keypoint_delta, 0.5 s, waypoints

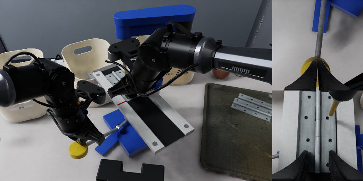R -11 406 441, -26 86 43, 84 -1 54, 30. L -139 474 335, 7 99 10, 84 0 -55, 0. Camera 597, 0 68 74, 100 0 0

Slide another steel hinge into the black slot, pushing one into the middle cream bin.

R591475452494497502502497506 L500500500499500500499500500
